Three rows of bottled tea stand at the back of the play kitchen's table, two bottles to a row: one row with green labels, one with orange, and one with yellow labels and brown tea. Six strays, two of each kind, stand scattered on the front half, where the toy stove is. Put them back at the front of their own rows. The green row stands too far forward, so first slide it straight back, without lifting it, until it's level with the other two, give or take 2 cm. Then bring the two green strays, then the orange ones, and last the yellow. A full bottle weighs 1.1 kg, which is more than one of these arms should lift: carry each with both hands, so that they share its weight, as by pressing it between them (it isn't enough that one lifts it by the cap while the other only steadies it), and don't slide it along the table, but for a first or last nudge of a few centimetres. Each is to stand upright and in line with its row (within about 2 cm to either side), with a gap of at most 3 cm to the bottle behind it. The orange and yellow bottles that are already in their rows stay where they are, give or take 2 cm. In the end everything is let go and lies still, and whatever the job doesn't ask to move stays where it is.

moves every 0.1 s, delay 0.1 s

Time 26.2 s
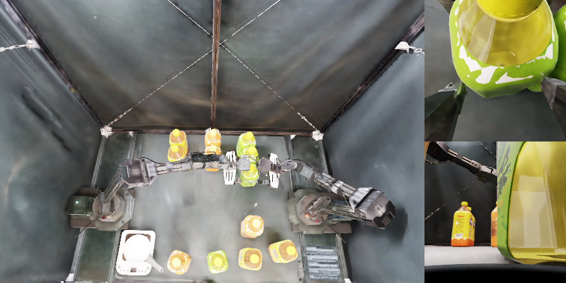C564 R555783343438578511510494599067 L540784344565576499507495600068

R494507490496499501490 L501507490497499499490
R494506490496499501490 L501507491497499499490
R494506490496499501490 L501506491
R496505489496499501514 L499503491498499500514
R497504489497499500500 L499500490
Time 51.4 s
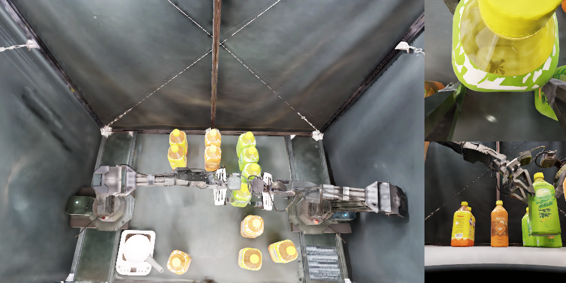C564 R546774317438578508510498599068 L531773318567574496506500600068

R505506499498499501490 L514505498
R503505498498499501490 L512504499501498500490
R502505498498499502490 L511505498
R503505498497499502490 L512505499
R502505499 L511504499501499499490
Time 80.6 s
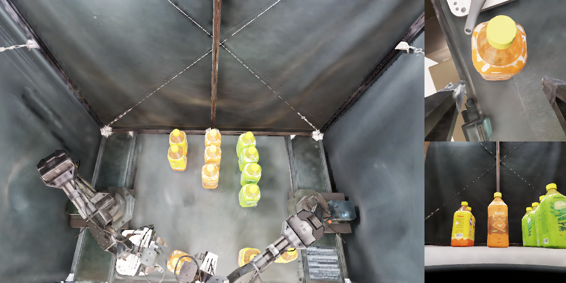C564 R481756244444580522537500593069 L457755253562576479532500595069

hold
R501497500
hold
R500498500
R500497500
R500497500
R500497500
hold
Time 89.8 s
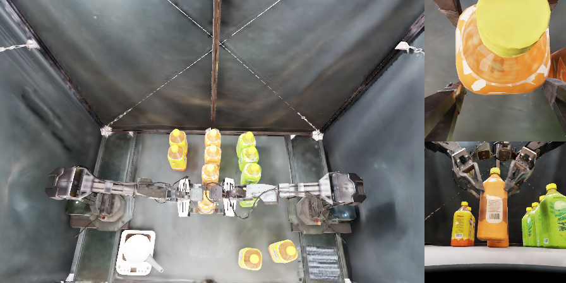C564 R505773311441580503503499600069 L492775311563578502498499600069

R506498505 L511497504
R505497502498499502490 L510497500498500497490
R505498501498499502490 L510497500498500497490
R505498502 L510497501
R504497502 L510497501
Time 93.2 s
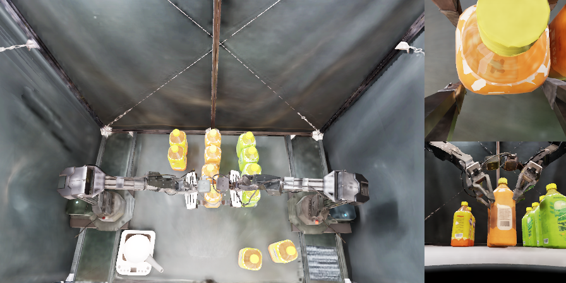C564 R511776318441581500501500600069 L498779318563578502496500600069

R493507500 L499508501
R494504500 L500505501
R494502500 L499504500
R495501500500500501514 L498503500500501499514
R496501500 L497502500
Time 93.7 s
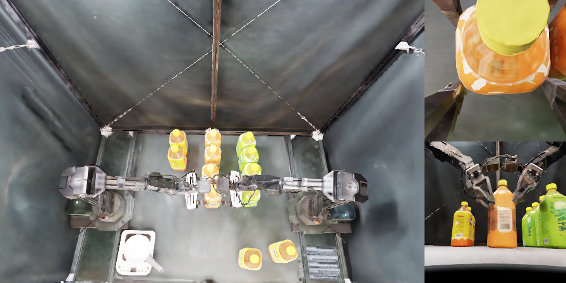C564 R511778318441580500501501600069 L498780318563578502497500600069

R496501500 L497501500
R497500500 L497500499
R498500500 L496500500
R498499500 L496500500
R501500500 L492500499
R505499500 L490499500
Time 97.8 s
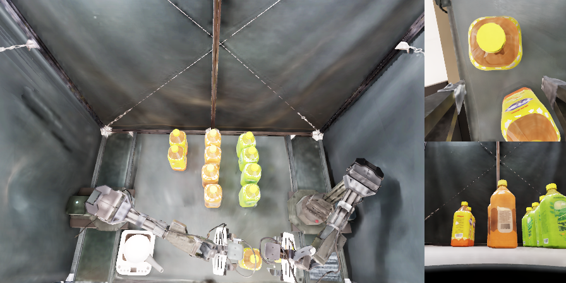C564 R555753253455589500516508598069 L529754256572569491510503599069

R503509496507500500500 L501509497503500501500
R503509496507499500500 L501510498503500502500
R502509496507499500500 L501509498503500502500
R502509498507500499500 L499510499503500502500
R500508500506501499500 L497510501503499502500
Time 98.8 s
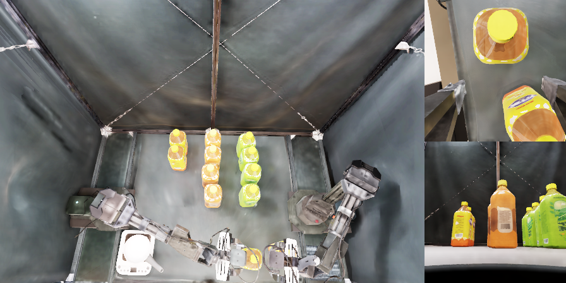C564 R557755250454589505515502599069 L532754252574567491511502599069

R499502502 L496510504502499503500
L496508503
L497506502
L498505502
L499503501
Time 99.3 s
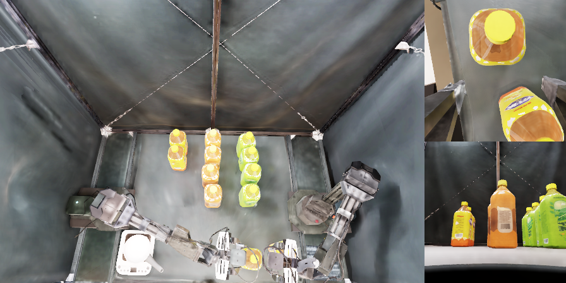C564 R556756250454588508515500599069 L531756253572569492510500599069

hold
hold
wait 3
R499514500 L501514502
R498528499 L503529504
R498528501 L504526504
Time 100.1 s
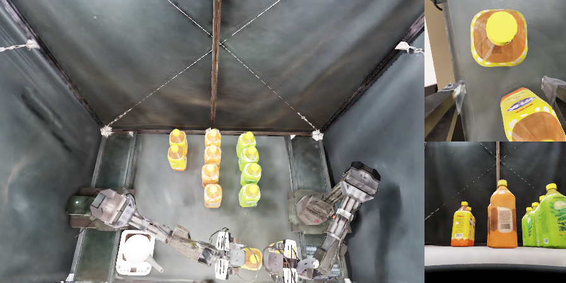C564 R556759249453588507516501599069 L531760253572569492510500599069

R497530503 L505530503
R496534505 L507534503
R496532506 L507531504
R495534507 L507532504
R495537507 L507535503
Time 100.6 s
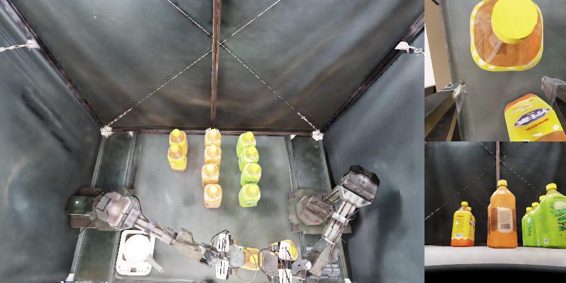C564 R554771248453588506515501599069 L532774253572569492510500599069

R496530507 L506527504
R497526506 L505522504
R498527507 L505521504
R499522507 L504517505
R500516508 L504511505
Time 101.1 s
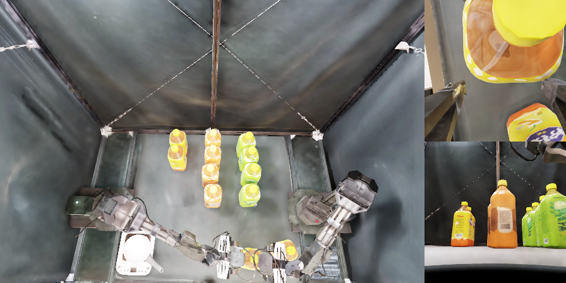C564 R553781248453588506515501599069 L534785252572569492511500599069

R500510507 L504504505
R500507508 L504502505
R500505508 L504499505
R499504507 L504498504
R499504507 L505496505
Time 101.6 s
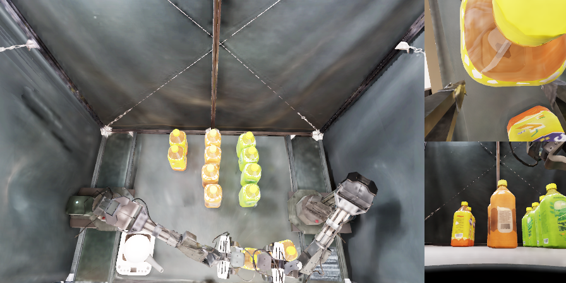C564 R552782248453588506515501599069 L534787252572569492511500599069

R498503508 L506494504
R496500508 L507492502
R495498507 L508488501
R494494506 L509486500
R493492505 L509485501
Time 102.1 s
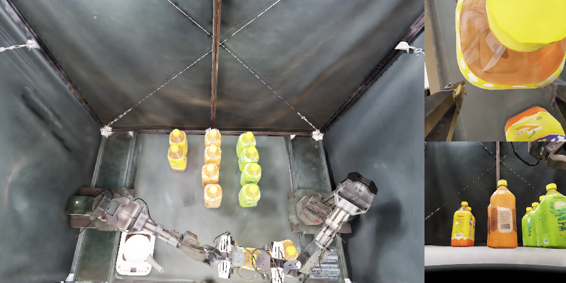C564 R552782249454589507515500599069 L535785252571570493510500599069

R492490505 L509485501
R493489504 L509485502
R493488503 L508487502
R493488502 L508487502
R494489502 L507489502
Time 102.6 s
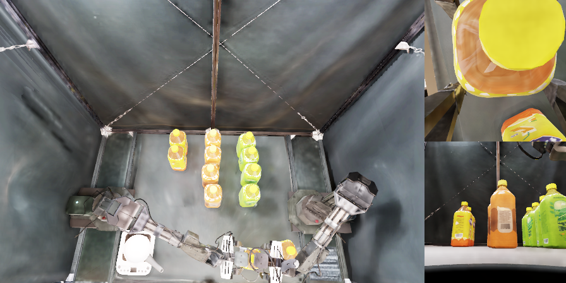C564 R550780251455589509516498599069 L537783252571570493510500600069

R494491502 L508488502
R495492501 L508488502
R494491501 L508488502
R495492501498500501483 L508488502499501497483
R494492501498500502483 L508488502499501497483
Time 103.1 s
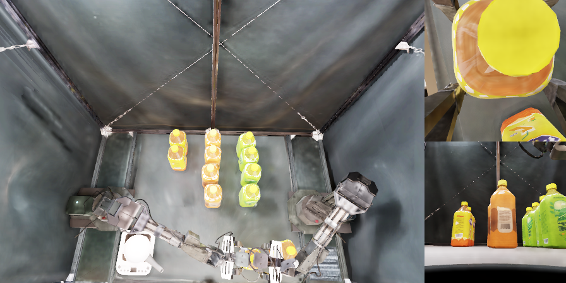C564 R550780251456589509515498599069 L537782252570571493510500600069

R494492501498500502484 L506489502500500497484
R495492501 L506489502500500497490
R494493501 L505491502
R494494501 L505492502
R494494501 L505492502
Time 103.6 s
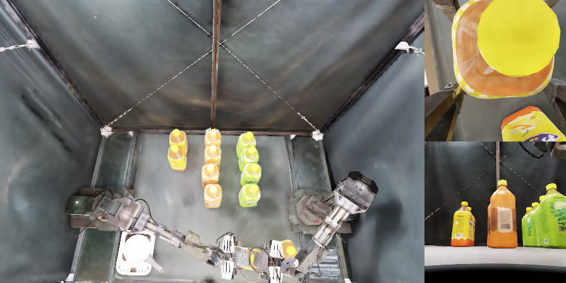C564 R550779250456590508515499599069 L537782252570571493510501600069

R494494501 L505491502
R494494501 L504491502
R494494501 L504491502
R494494501 L504491502
R494494501 L505491502
R494494501 L505491502
R494494501 L504491502
R494494501 L505491502
R494494501 L505491502
R494494501 L504492502
R494494501 L505491502
R496495501 L503492500
R498495500 L501494499500502497490
R498492500 L502488499500502497490
R498489501 L501485500
R497486502 L500482499
R496483500 L500478498
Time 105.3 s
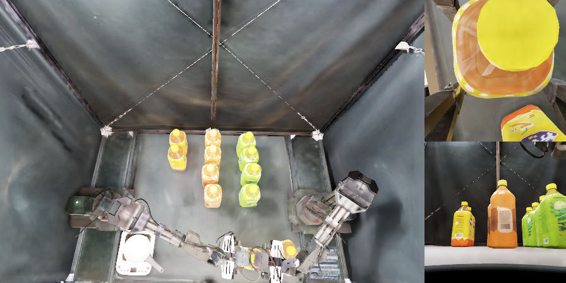C564 R551779251456590508516499599069 L538782252571570492510500599069

R496482499 L499477497
R496482499 L499476497
R491484502499501502490 L493476501
R485486507499502502490 L487479505499502498490
R474486514499503502490 L477479513500503498490
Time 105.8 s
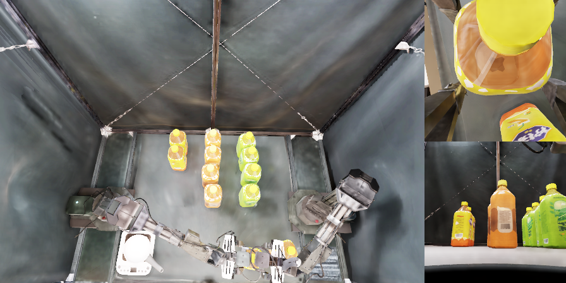C564 R550774251456589508516499599068 L537778253571570492511500599069

R467487520499504502490 L470481520500504499490
R462488522499505502490 L465482522500504499490
R460490523499505502490 L463485523499504498490
R467493519499504501490 L469489518500503498490
R466494519499504501490 L469490518500503498490
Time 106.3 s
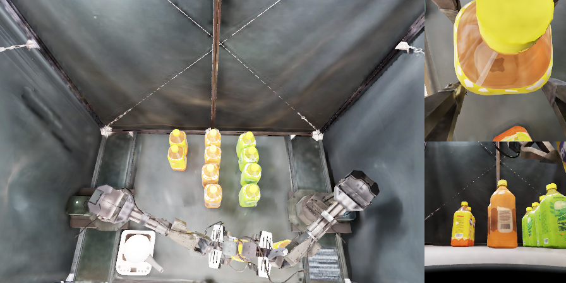C564 R538770259456589510519499598068 L524774261570570489515500599069

R464495520499504502490 L466492520500503499490
R466495519499504502490 L468492519500503499490
R466496520499503501490 L468493519499503499490
R463496520499503501490 L466494520499503499490
R466497519499503501490 L468494519
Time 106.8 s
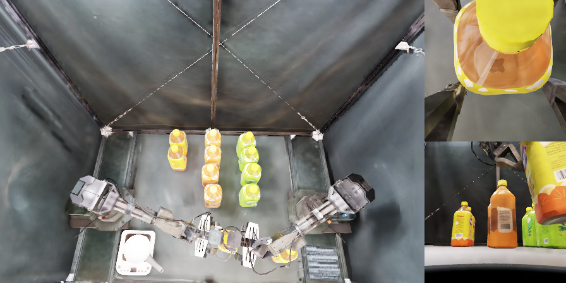C564 R523768269456589512523498597068 L510772271570570487519499598069

R468498519 L470495517
R470497517 L472495515
R473498515 L475495514
R477498513 L479496511
R484499507 L487496505
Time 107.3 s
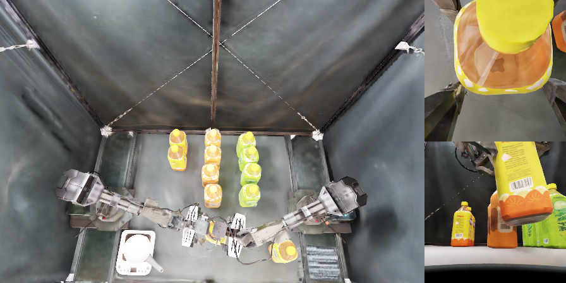C564 R512767276456589513524498597068 L499772279569571486520499598069

R486499506 L489497504
R487499505 L489497504
R487499506 L489497505
R489499506 L491496503
R489499505 L491497503
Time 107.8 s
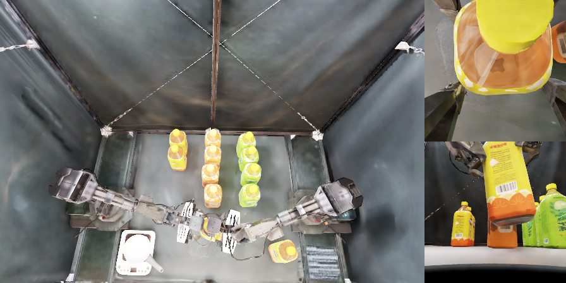C564 R508767278456589513524498597068 L495772281569571486520499598069

R489499504 L491497503
R489499505 L492497503
R492499503 L494498501
R494500501 L496498499
R495500500 L498498498
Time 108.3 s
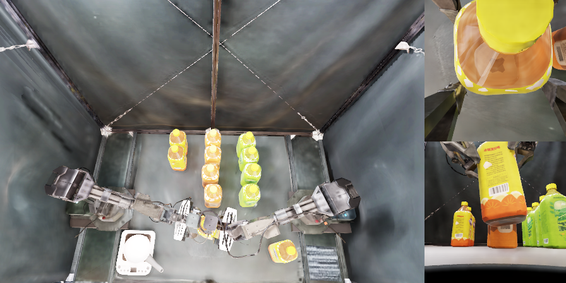C564 R506767280456589513524498597068 L493771283569571486520499598069

R496499500 L498497498
R496499500 L499497498
R497499499 L499497498
R497499500 L499498498
R498499500 L500497498
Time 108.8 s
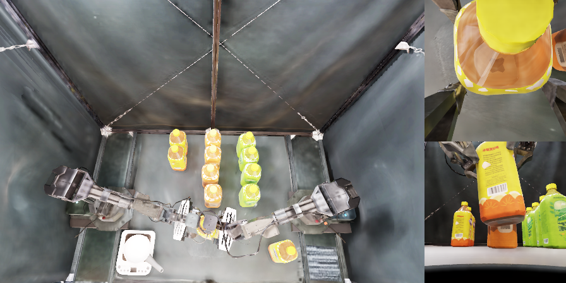C564 R505767280456589512524499597068 L492771283570570486520500598069

L500498498
L501498498
L501497498
L501497499
L501498499
L501498499
L501498499
R493499505 L495497503
R487499509 L489497508
R478499518 L479498517
R472499524 L473498523
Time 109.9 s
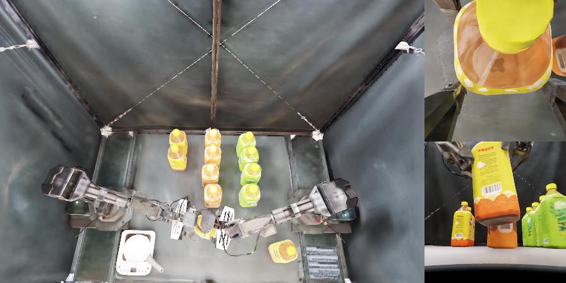C564 R501767282455589511525500597068 L488771285570570485520501598069

R479499519 L481498517
R479500519500499500490 L481499517500499499490
R476500522500498500490 L477499520500498499490
R475500525 L476500522
R474501527500498500490 L476501525501498500490
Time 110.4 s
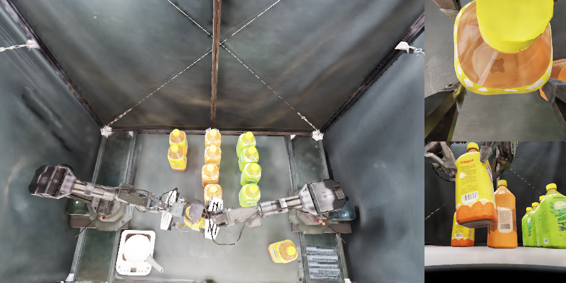C564 R490767292455588511523499597068 L477771295571570487518500598069

R474501528499497499490 L476501525500497499490
R480502524 L481502520
R481503525499497500490 L483504522500497500490
R480505526499496500490 L482506524500497500490
R485504523499497500490 L487504520
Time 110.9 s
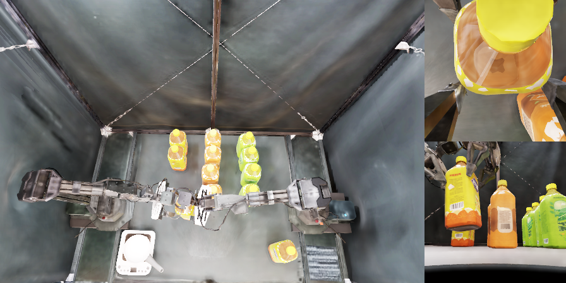C564 R480768304455589509517499598068 L467773306572569490513500599069

R486505526499496500490 L488505521500497500490
R486506527498495500490 L488506523499496501490
R488505525498496500490 L490506522499496501490
R489506528499496500490 L491506524499497501490
R489505528498496500490 L491506525499497500490
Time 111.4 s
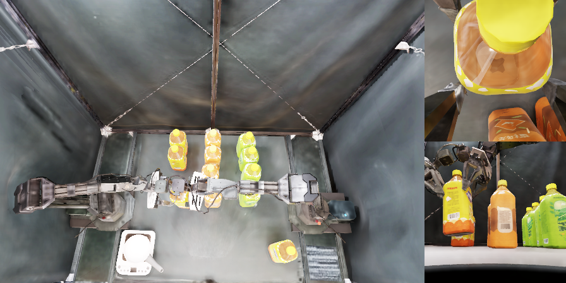C564 R474770317454589507510498599068 L461775318572569497506499600069

R491504522498497500490 L494505519498497500490
R492504523497497500490 L495505519498498501490
R493504523496497500490 L496505519497498501490
R494503520497498500490 L497505518497499501490
R496502516497499500490 L499505514497500501490
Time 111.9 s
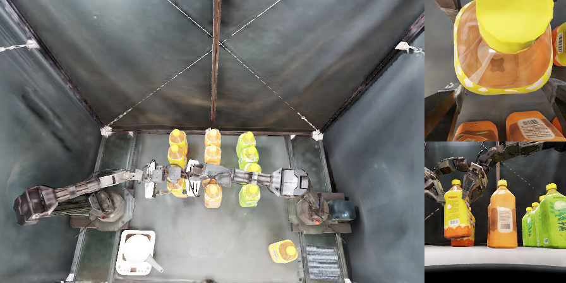C564 R470772330454589505503496600068 L457776330573569503499497600069

R497501513496499500490 L501504510496500501490
R498501513496499500490 L502503510496500501490
R500499507496500500490 L504501504497501500490
R501499504496500500490 L504501503497502500490
R501498503496500500490 L505502502496502500490
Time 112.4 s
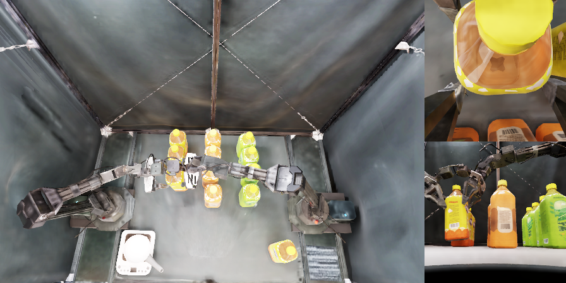C564 R468773337453588503500497600068 L455777336572569505495497600069

R500498504497500500490 L505501503497502500490
R500498503497501499490 L505502502497502500490
R500499502497501499490 L505501501497503500490
R500498503496500500490 L505501501496503500490
R500498503497500500490 L505500501496502500490
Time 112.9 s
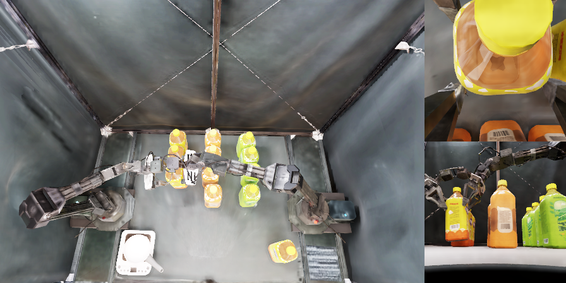C564 R468773341454589502499497600068 L454778340572569506494497600069

R501497499497500500490 L506500498496503500490
R502498496497501500490 L507501495497503500490
R502498496497501500490 L507501494497503500490
R502498495497501500490 L507501494496503500490
R502498494497501500490 L507501493496503500490
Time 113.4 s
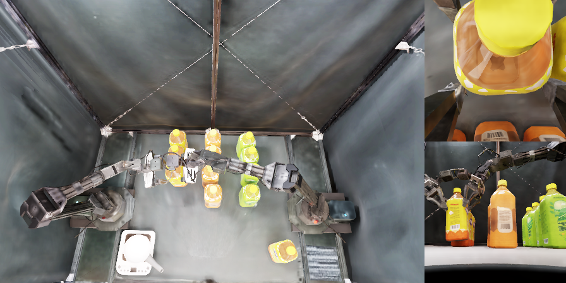C564 R468773342454589502499497600068 L454778341572569507493497600069

R502497494497501500490 L507500493496503500490
R501498494 L505501493497503500490
R501498494 L505501493497503499490
R501498495 L506501493497503499490
R501498495 L505500493497503500490
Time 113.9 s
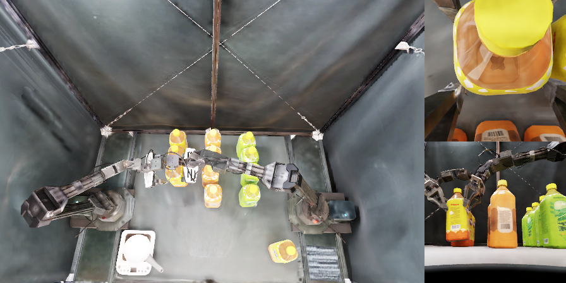C564 R468773343454589502499498600068 L454778342572569506494498600069

R500497494 L505500493497503500490
R500498494 L505500493497503500490
R501497494 L505500493497502500490
R498499496 L504499496499501500490
R496502498500500500490 L502499499500501500490
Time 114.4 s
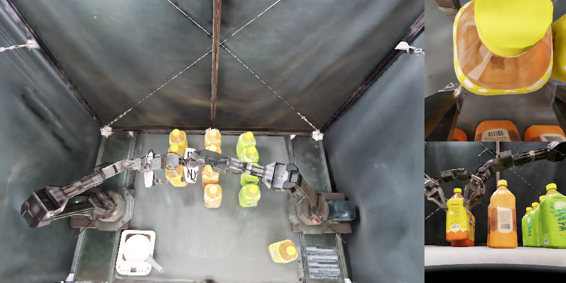C564 R468773342454589502499498600068 L454778341572569506494498600069

R496504498 L502499498
R496506497 L502499497
R497508496 L503501496
R497511495 L503504496
R497514495 L503507495
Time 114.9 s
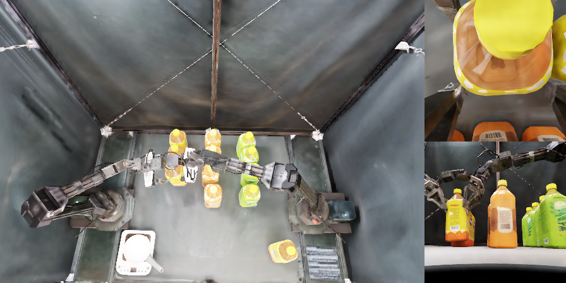C564 R467774344454589503499496600068 L453778343571570507493496600069

R497517494 L504509494
R497517492 L504510493497501499490
R498517492 L505509492497501499490
R498515492 L505506492497501499490
R498513491 L505505491497501499490
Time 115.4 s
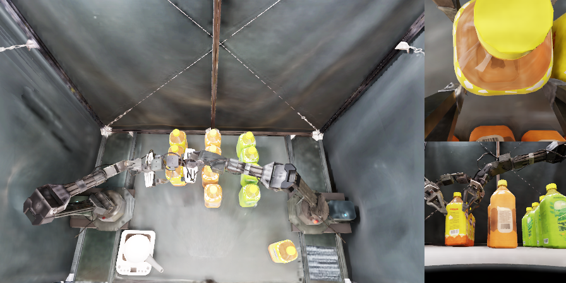C564 R467778344454589504499495600068 L453782343571570508493495600068

R498510491 L505502491497501498490
R498508490 L505499491497501498490
R500505490497500500514 L504499490496502498514
R501502490 L503499491497502498500
R501501491 L503498492497501498500
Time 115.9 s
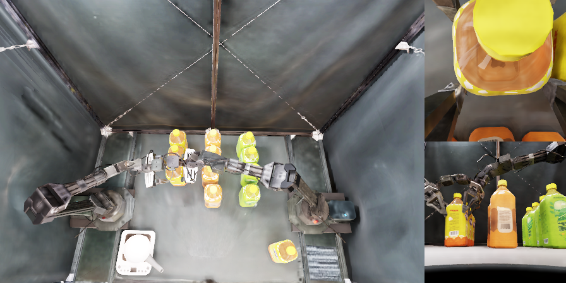C564 R467779344454589503499496600068 L453782343571570508493495600069

R501498491 L502498492497501499500
R501497491 L501498492497501499500
R501498491 L500499492497501499500
R504496492 L497499492
R508497492 L494500493
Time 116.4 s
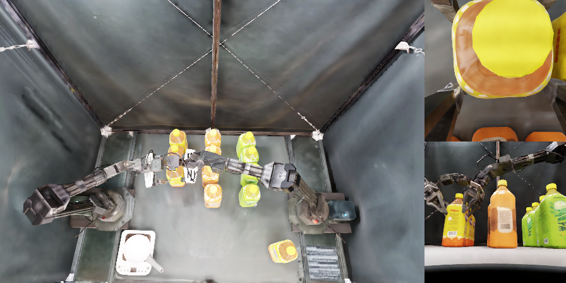C564 R467779344454589502500498600069 L453781343572569508493496600069

R510493492 L492498492
R511489491 L490498493497501502500
R510483491 L490494494497501503500
R509478491500498498500 L492488495497501502500
R507484490500498498500 L494494495497501502500
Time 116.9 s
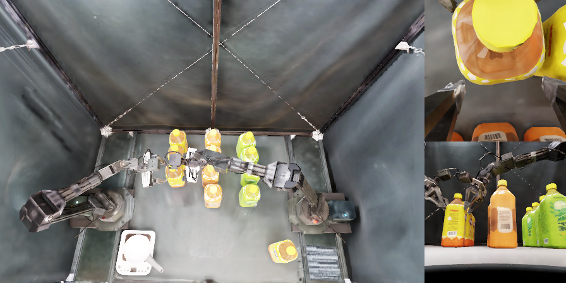C564 R470775344453588502501498600069 L452774342574567507494495600069

R504487493 L495503496497500503500
R503492492 L495509497496499503500
R503493492 L496510497496499503500
R503494492 L496510497497500503500
R503493492 L496510497497500503500
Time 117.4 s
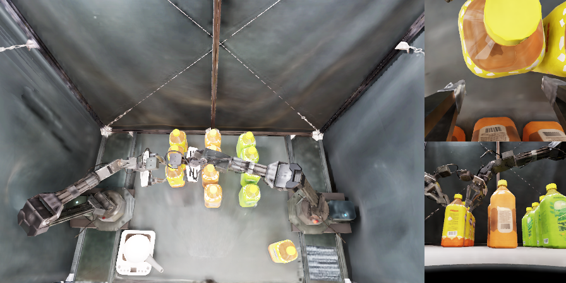C564 R470773344453588503501498600069 L451773341573568507495495600069

R502496493 L497509497497500502500
R502499494 L497507498497499501500
R501501494 L497505499
R501502495 L498504499
R501504496 L498504499
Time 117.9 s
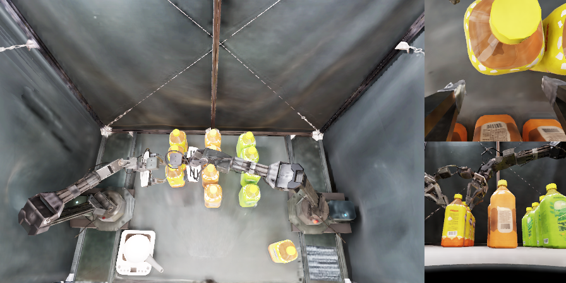C564 R470771343453588502500497600069 L451774341573569506495497600069

R501503499 L499503499
R501502500
hold
hold
hold
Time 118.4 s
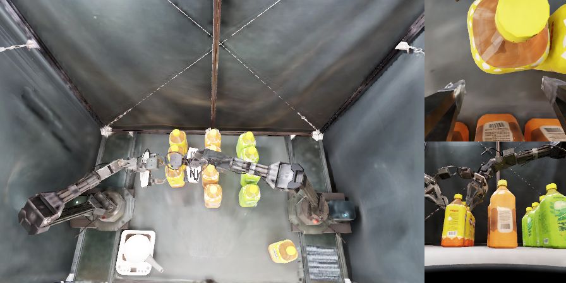C564 R471772342454589502500498600069 L451775341572569505494498600069

R505497496501500498500 L503493500502501500500
R509493491502500497500 L507485500503503499500
R514490485502500496500 L512476500505504498500
R517489482503501496500 L516470500506505497500
R521487479504501495500 L521465499507506497500
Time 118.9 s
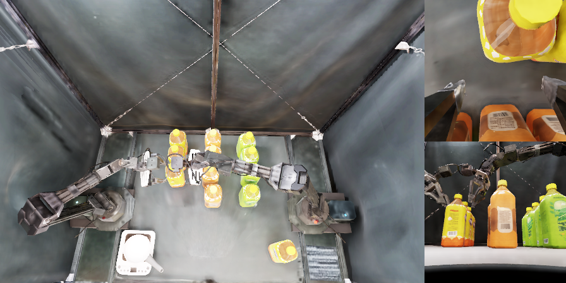C564 R475769338457590504500495600069 L453771341573569505497495600069

R524485476506501494500 L524463498507507498500
R526486475506500494500 L527464495507508498500
R526486476506500495500 L528468493507509499500
R527487477507500495500 L531472489505509500500
R528488477508500495500 L533474487504509500500
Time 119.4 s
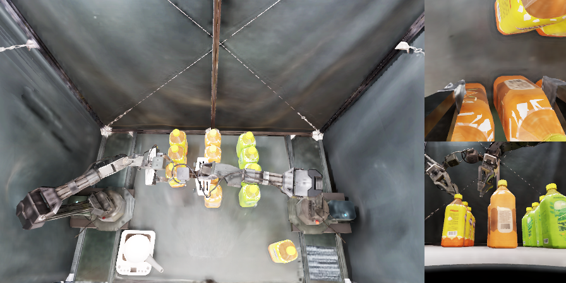C564 R486761327464592513500486599069 L463759338573568503507488599069

R522491481506500496500 L527479488503507500500
R523493481506499496500 L528481486502506500500
R527493480507499496500 L531483483501506500500
R529492478507499496500 L533483479500507501500
R529493476507499496500 L535483477500506501500
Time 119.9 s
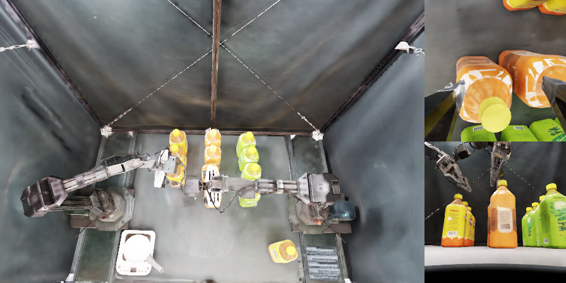C564 R497755317468592521497477597069 L474755331571571496517489598069

R531496477506499496500 L536485475500505501500
R527499480505499497500 L533486477500505500500
R526500481505499497500 L532488476500505500500
R528501480504500497500 L534487476
R530502478504500497500 L536487473500503499500
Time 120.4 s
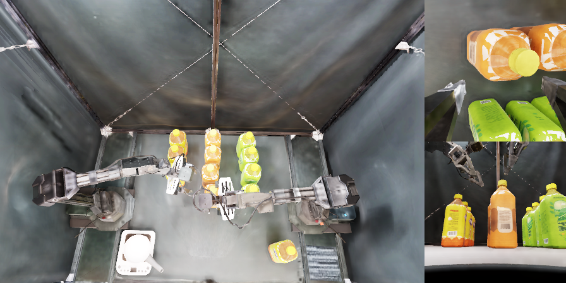C564 R510751307469591527495470595069 L487753322567574491522492597069

R520504486503500497500 L525487481
R520505486502499497500 L525488481500502498500
R524506484502500497500 L529488479
R529505478 L534487471500501498500
R519506485 L525486478501502497500
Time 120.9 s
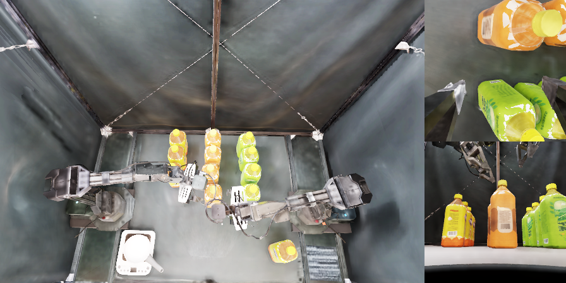C564 R520750300470591528494469595069 L498753314565575489523494597069

R519507486501499498500 L525486479501501497500
R523508485 L529487478500499496500
R528507479501499499500 L534487471500500496500
R519507484 L525486477501501496500
R519508485501498498500 L525485478501500495500
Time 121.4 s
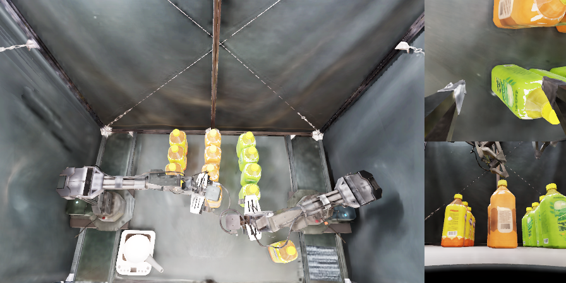C564 R532749290468591526491470595069 L509754303564576488523495597069

R523508485500498498500 L529484476500499494500
R528508480499498499500 L533485470500499494500
R518508485 L524484477501500494500
R518509485500498498500 L524484477501500494500
R522510484499497498500 L529483475500499493500
